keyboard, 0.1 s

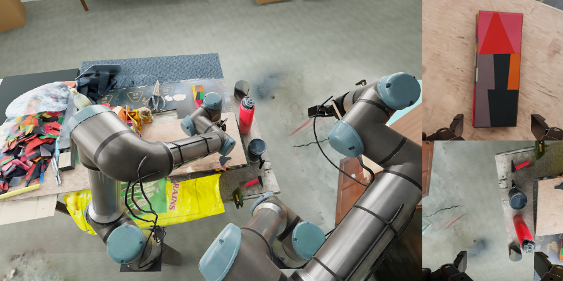R 382 622 461, -1 89 46, -100 -1 0, 87. L 3 998 582, -1 100 -1, 87 1 49, 87. Camera 1046, 0 86 50, 100 0 0

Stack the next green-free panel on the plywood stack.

L> f3 e1
